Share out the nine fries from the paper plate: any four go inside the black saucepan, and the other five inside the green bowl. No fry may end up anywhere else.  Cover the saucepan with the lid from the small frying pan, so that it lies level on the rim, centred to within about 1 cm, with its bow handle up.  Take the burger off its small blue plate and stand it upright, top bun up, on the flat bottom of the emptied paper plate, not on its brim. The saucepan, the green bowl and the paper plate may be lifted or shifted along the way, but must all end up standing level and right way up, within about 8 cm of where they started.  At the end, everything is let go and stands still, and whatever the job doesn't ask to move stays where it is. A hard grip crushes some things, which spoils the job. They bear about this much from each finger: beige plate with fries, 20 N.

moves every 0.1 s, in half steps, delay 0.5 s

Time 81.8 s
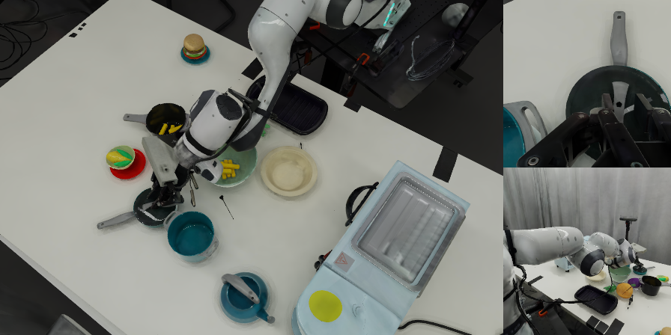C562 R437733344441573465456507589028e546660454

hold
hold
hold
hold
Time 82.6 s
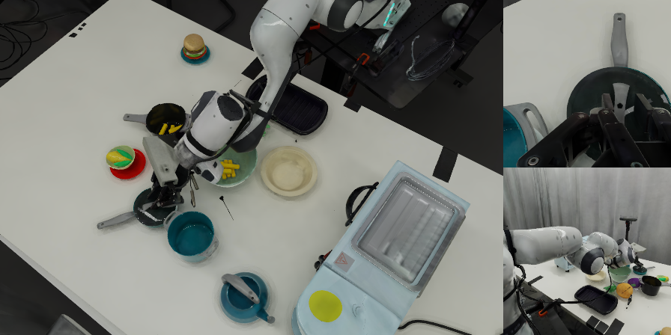C562 R438733344440572465456507590028e546661454

R500500502500500500472
R500500502500500500474
R499500504500502500484
R497500505500502500488
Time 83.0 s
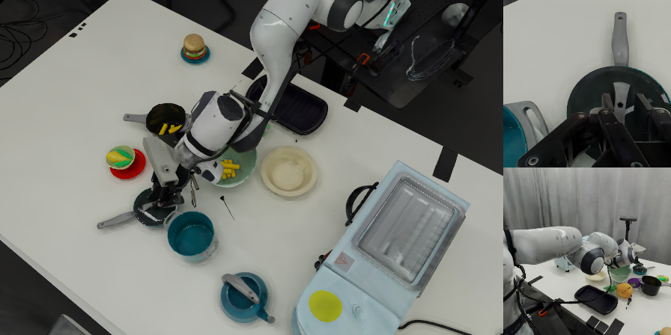C562 R438733344440572465455507589028e546660454

R497500503500502500488
R497500503500502500488
hold
hold
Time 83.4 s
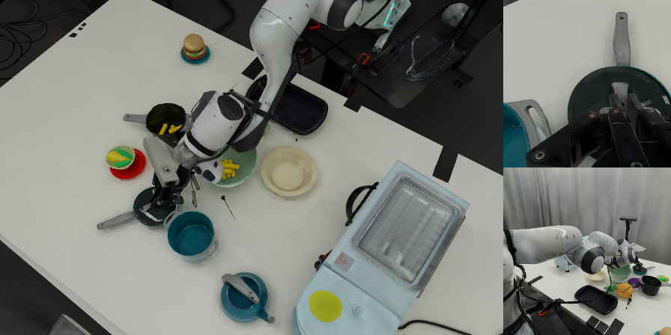C562 R438733343441572464455507589013e546659454

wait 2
R501480506
R504460509
R503424514500514500490
R502394518500528498490
R508378543502554498490
R515378568503574497490
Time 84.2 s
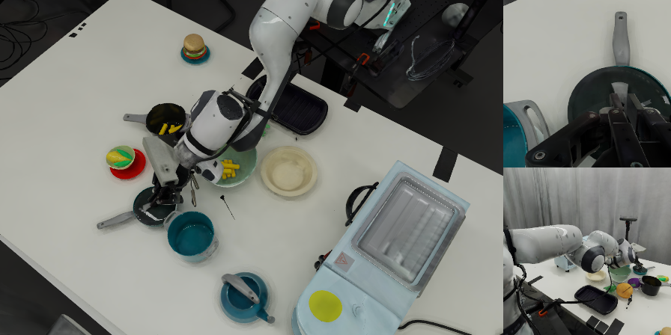C562 R438733344440572465455507589013e545657453

R523410603505580497490
R529442629505578497490
R528474625503562497490
R526492609503550497490
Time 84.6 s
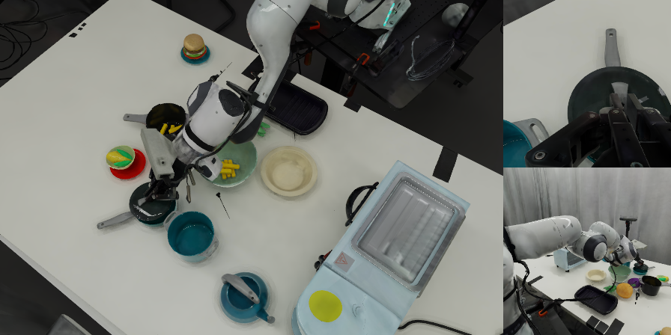C562 R436724345437571469464509593012e544646452

R524498579502534498490
R526498552502524498490
R524496523500512498490
R524494505500506498490
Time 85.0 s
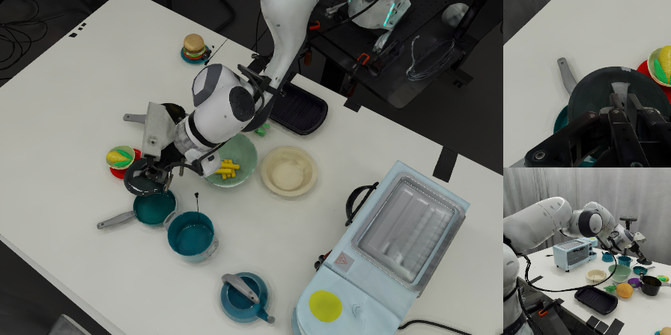C562 R436710360430571499506508600012e550626448

R521492495
R519492492
R518492490
R516494490
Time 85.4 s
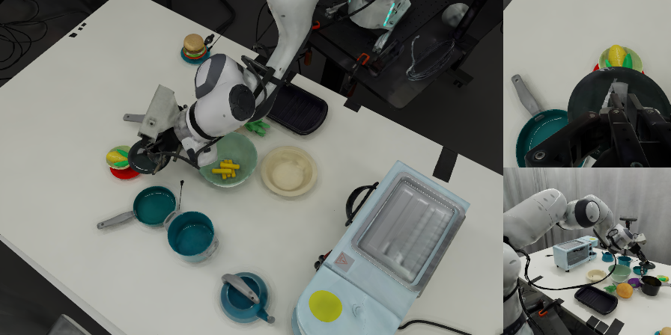C562 R437710371431571510522507597012e552619447

R514494491
R511496495
R506498499
hold
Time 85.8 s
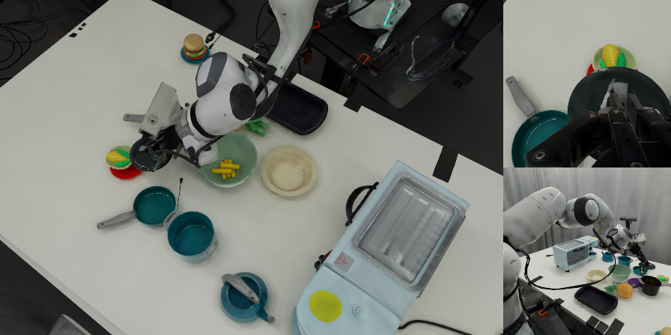C562 R437710372431571511523508597012e552617447

hold
hold
hold
hold
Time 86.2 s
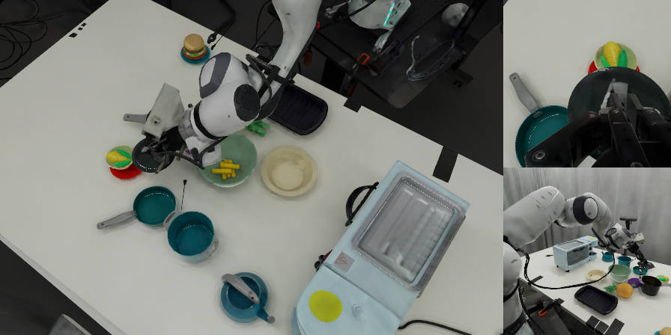C562 R440709371431571511523507597012e554616447

hold
hold
hold
hold
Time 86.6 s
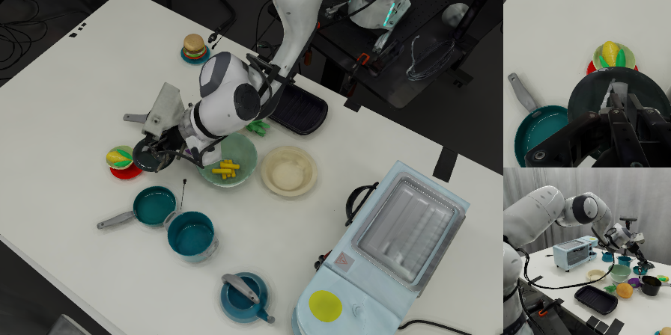C562 R439709371431572511523507597012e554615447

hold
R500500527502498500490
R498500558
R500498600504498499490
R500492631
R506492648504498501490
R515494652
R521510622502500500490
R524524591
R523538550
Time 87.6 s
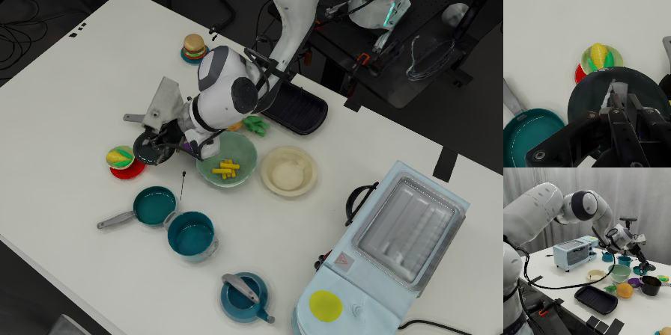C562 R438710379432572513523505597012e554612449

R517544523
R511540504
R503532493497496505490
R502522489497496505490
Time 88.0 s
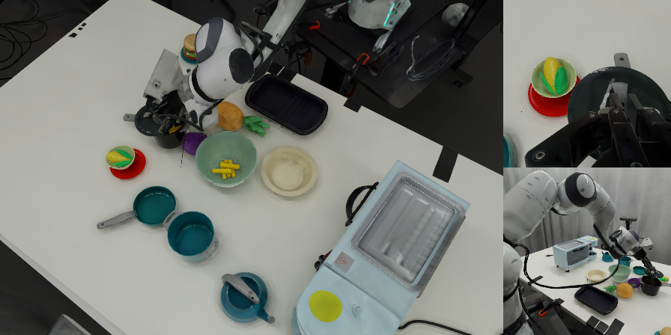C562 R437711402432572516524501597012e555602453

R502514491497496507490
R500508492497498507490
R498506490497498507490
R496504491497498505490
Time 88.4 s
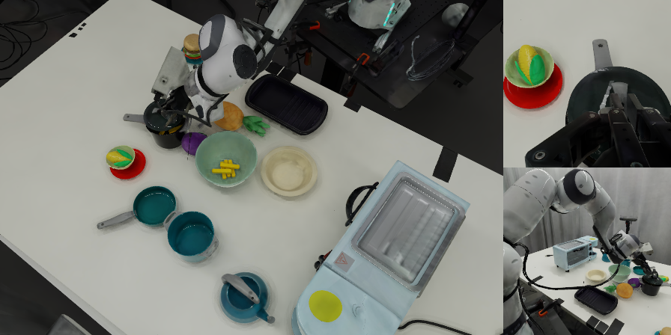C562 R441717406433573516524501597012e555600454

R492504492499496504490
R492504492499496504490
R492504492499496504490
R492504492
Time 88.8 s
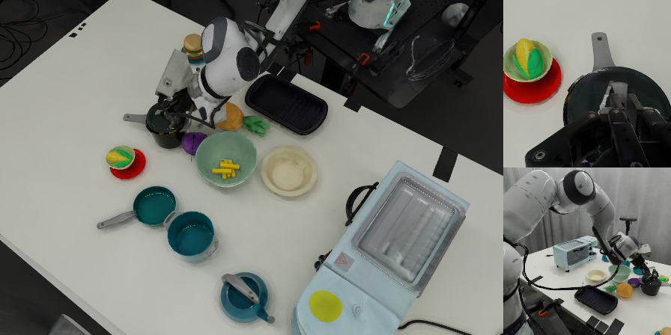C562 R442718406433573516524501597012e556601453

R492504493
R492504493
R494502493
R494500493
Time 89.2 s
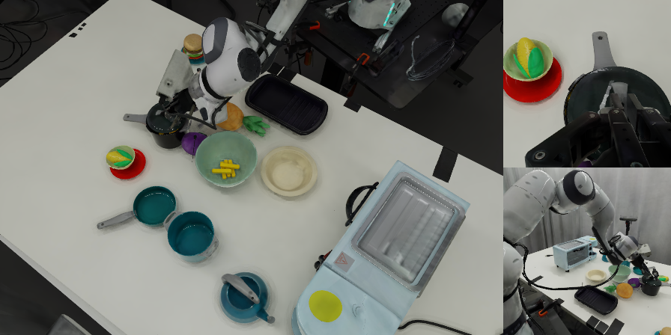C562 R442718406433572515523501597012e556601453

R495498495
R495498497
hold
hold
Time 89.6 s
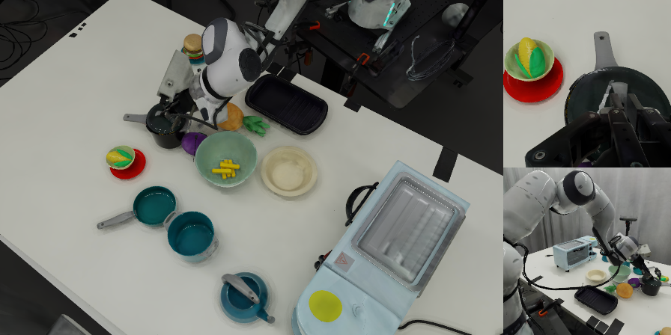C562 R442719406432572514523502597012e556601453

hold
hold
hold
R500500502500502500518
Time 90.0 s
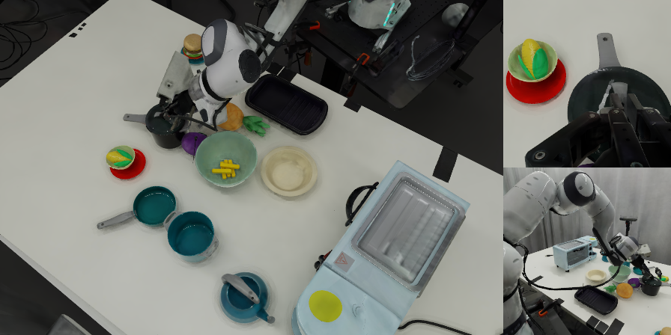C562 R441719405431571514522502597012e556602452

R500500502500502500518
R500500502500502500518
R500500502500502500510
hold
hold
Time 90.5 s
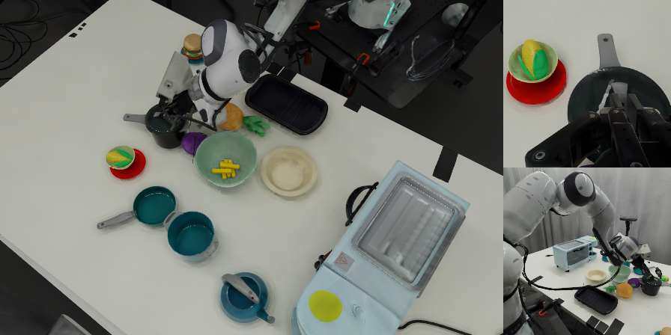C562 R441719405431571514522502597012e556602452

hold
hold
hold
hold
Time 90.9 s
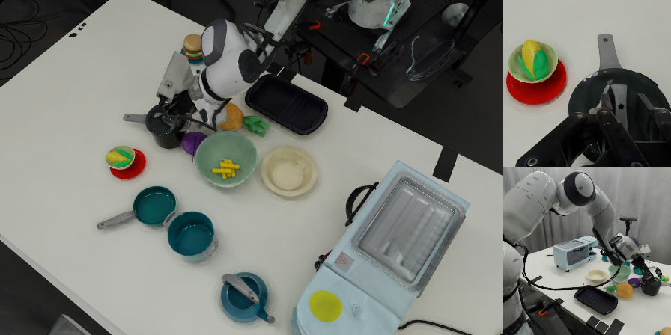C562 R441719405431571514522503597030e556602452

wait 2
R507478503
R513456505
R521426522495502489500
R529400539491504477500
R541414591488506466540
R547436639487506460540
R555464674486506456540
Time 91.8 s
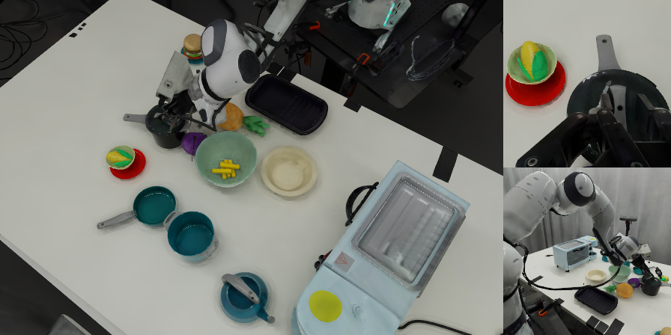C562 R441718405431571514523503597030e556601453

R563482683484504454540
R566488676482502455538
R567488665480500457529
R565484654481500459521
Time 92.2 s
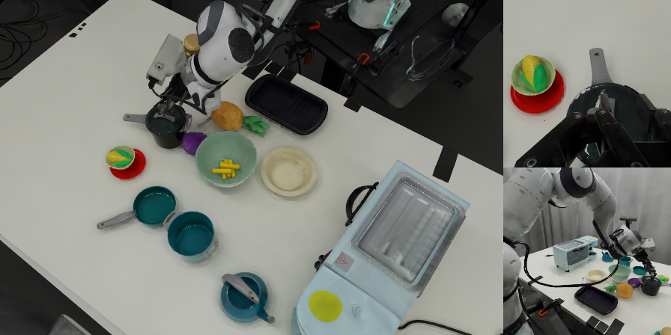C562 R440707413439578514529505596041e555592462

R561480644483502461512
R556480641485504462500
R556482641487504462500
R551500630486504464500
